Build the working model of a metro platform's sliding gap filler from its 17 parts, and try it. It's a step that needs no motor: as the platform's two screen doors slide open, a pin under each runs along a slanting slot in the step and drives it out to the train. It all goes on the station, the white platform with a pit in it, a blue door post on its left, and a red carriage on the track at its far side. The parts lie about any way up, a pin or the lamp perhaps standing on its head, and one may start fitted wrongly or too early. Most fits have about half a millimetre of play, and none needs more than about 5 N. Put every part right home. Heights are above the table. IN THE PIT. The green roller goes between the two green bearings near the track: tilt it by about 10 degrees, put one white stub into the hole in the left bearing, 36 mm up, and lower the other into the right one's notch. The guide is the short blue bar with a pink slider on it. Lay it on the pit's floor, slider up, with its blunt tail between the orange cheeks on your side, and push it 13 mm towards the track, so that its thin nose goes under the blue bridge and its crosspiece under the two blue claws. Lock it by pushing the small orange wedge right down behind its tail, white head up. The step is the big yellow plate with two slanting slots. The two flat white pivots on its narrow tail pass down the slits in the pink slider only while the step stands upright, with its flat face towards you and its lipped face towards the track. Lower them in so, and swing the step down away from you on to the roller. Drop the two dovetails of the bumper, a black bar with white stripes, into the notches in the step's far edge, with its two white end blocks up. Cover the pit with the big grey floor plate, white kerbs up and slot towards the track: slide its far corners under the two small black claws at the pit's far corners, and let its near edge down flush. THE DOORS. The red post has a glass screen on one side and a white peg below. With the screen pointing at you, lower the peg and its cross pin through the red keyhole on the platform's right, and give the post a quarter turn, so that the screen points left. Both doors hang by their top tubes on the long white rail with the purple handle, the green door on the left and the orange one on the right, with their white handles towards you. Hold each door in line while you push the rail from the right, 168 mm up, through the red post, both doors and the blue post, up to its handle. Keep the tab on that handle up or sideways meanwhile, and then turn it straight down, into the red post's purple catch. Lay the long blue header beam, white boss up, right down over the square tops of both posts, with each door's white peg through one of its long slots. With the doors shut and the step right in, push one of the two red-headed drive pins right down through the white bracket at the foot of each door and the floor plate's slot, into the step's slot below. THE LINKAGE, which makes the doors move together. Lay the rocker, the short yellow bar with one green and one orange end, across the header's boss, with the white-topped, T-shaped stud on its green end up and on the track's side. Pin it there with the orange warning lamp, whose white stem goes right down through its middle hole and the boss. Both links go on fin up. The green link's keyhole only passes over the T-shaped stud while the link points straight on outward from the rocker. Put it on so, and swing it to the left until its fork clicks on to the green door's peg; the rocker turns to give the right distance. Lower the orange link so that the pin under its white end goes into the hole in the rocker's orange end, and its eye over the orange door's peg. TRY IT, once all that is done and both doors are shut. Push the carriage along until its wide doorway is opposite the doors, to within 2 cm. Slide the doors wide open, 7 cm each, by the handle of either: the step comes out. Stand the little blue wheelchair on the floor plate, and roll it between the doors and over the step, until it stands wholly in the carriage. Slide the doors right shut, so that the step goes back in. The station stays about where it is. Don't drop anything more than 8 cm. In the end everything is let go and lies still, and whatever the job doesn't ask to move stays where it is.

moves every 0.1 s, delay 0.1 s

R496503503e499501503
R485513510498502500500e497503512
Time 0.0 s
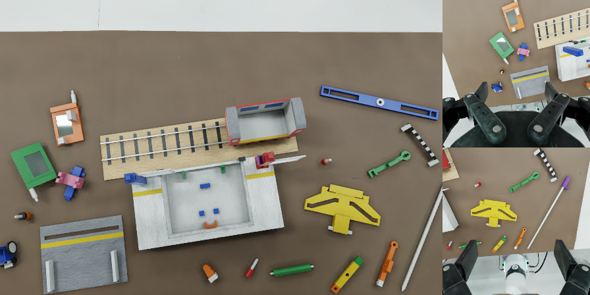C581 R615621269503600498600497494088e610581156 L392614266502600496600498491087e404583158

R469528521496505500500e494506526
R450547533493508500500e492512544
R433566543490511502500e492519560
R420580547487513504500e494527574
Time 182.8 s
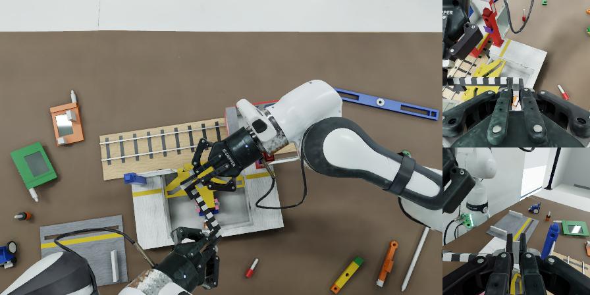C581 R485662256418517446444491582014e634649217 L503666232549578539555507417011e378586147

R500500503 L499502501
R499500505 L499503501
R499500505 L499503500
R499499505 L499503500
R499499504 L499503500
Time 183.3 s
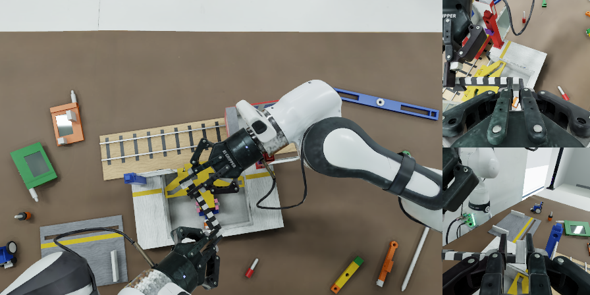C581 R485662256418518445443491582024e634649217 L503665233550577539555507417011e378586147

R498499503 L499503500
R498500501 L499502500
R498500500
R498500500
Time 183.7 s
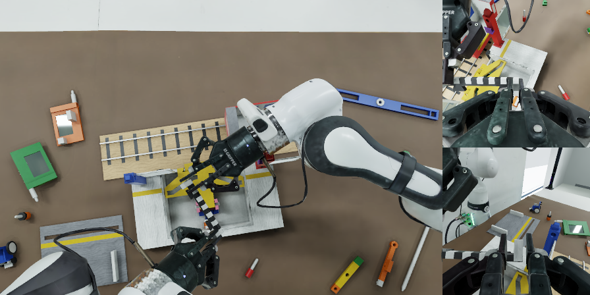C581 R485662256418518445444491582024e634649217 L503666233549578539555507417011e379585147

R498500500
hold
hold
hold
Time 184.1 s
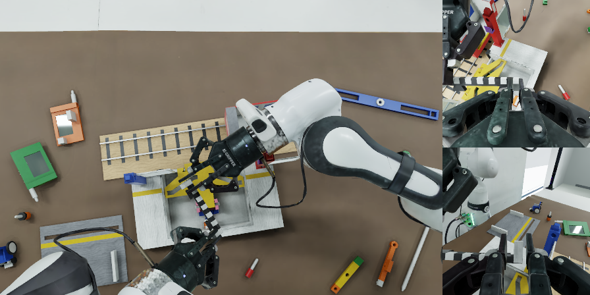C581 R485662256418518445443491582024e634649217 L503666233549578539555507417011e379585147

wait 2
R509498506
R518496512
R536493521500501499500
R554490527500500498500
R571491522502500490500 L501501511496497500490
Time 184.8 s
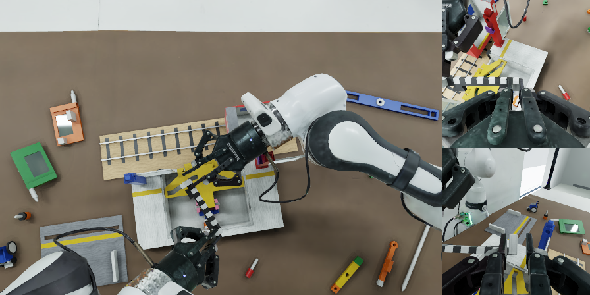C581 R488661261417518447445490583024e635648217 L503666233549578539555507417011e379585147

R582491514504501481500 L501501522493494501490
R584494502505502473500 L501502543487488502490
R584495494506503467500 L503502559483484503490
R581499488507505463500 L506504568481480505490
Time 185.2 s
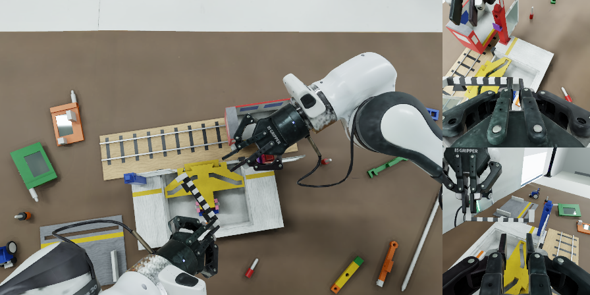C581 R513658269420532449445495583024e644640210 L501666241544583535564499423011e384585151

R580503485508506462500 L508505571480478507490
R581506485508507462500 L510507564481476508490
R582507485508508462500 L511509559483476510490
R584508486508509463500 L511511552485475511490
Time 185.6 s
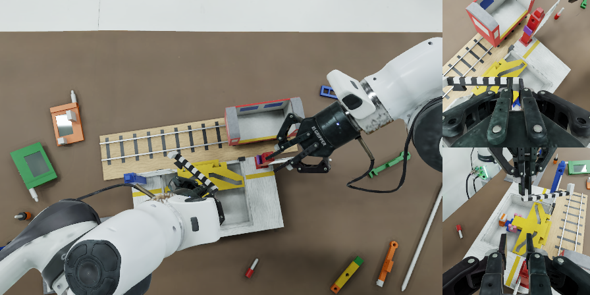C581 R533656268431558457449503586024e651624200 L501668257535591524578486439011e399583157

R584508486508510464500 L510512549487475512490
R584508486509511465500 L509515547488474514490
R585508486509512465500 L507520545488474515490
R585508486509513466500 L505529541487471516490
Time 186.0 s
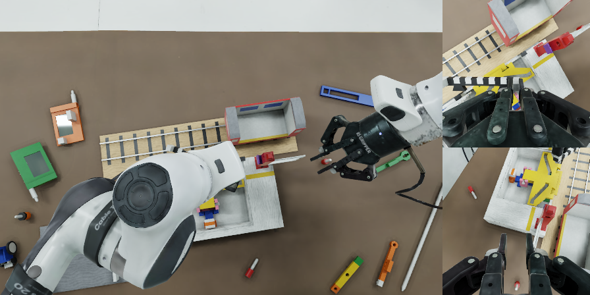C581 R559655268452583472459507591024e653609184 L503671270519597514593487466011e434589157

R585508485510514466500e496460439 L505536537486468516490
R584508486510514467500e495465440 L506545526486466516490
R583508485511514468500 L508551517487466516490
R574509485509513472500 L509552510491473513490
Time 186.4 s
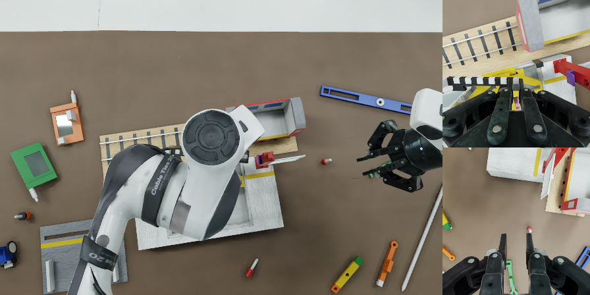C581 R580655267473595487471505596024e654600171 L504682276501600504600499494011e454601164

R566510486508512475500 L509549506494479509490
R550510487506510480500 L507537505497488504490
R538510489504508484500 L504525504498493500490
R523510491502506490500 L503509504499496498490
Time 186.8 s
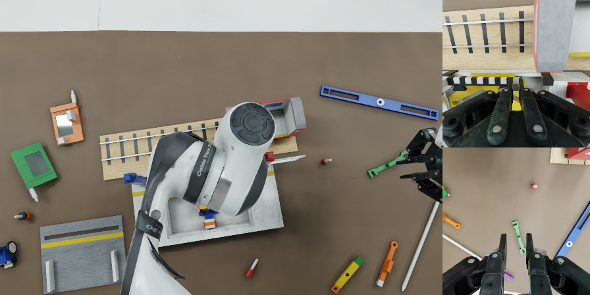C581 R597654266492600499480500598024e654596159 L505698276488599497598512513011e464613171

R514510493500505493500 L503498504499496497490
R508510494500504495500 L504494505500497496490
R506509495499503495500 L504493504500497496490
R506509495499503496500 L503494504499498496490
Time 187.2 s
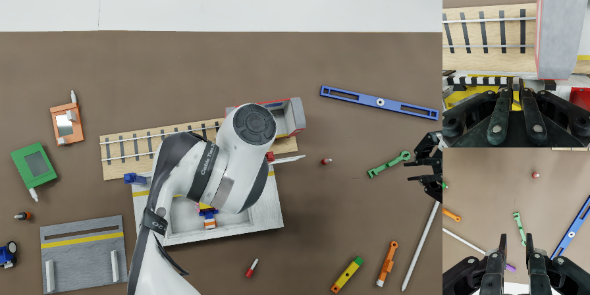C581 R600654265496600501482499598024e654595156 L505701277487599496598513514011e465615172

R506509494499503496500 L503495503499498496490
R506508495499503496500 L502495503499498497490
R505505497500502497500 L502496501
R503502498 L502498499
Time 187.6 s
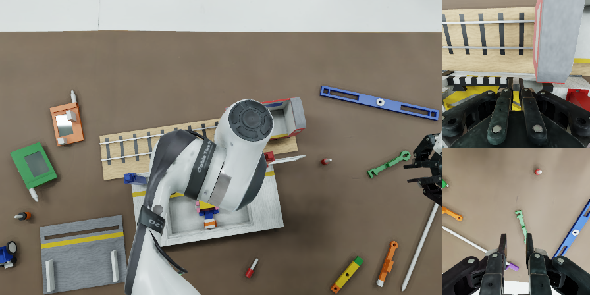C581 R602657264500600500484500599024e653594155 L506700278490599496598511516011e464615172

L502499498
L501500497
R498499500 L500500498
R498499501
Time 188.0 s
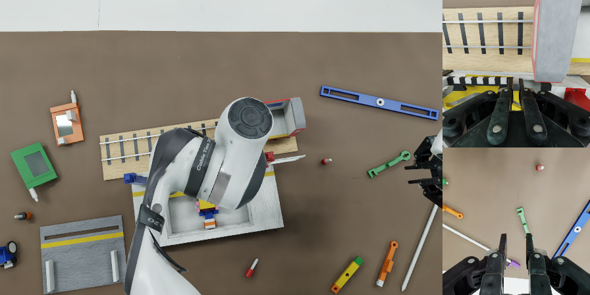C581 R602657264501600500485500599024e652593154 L506700278490599495598510516011e464615173

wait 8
L499501499501500500490
L499502499502501501490
L499504499
L499505499503501502490
L499506499503501502490
L498508500503501502490
L497509501503501502490
L496509501503501502490
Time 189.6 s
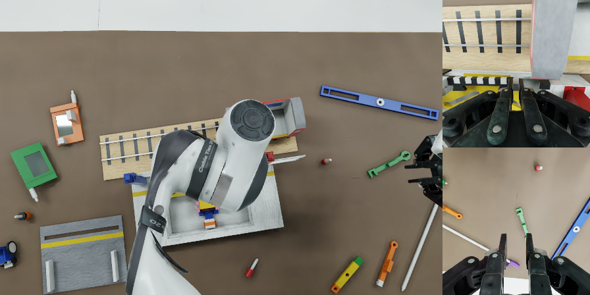C581 R602657264501600501485500599024e652593155 L507700277490599495598510515011e464615172

L496508501502501502490
L496507501
L497506502502501502490
L497506502502501501490
